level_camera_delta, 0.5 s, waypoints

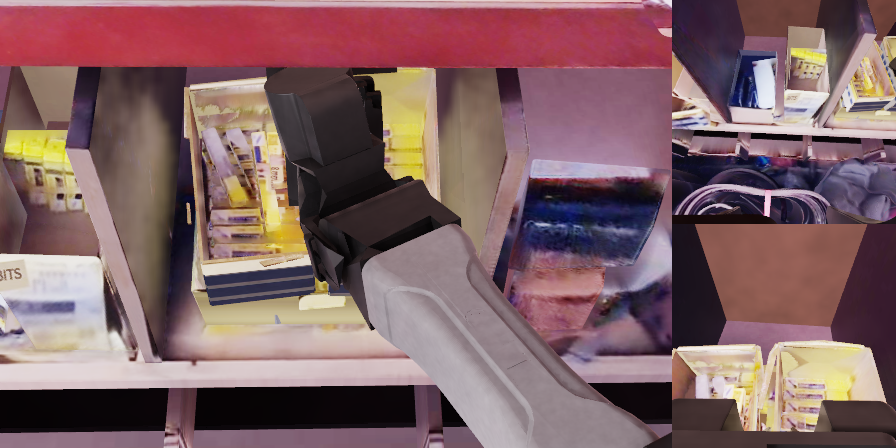R 2 676 492, -5 50 86, 100 -2 7, 16. L -258 516 163, -5 69 72, 100 0 7, 73. Camera 829, 1 84 54, 100 -1 0

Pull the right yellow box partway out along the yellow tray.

R500498502501500501501 L500500500
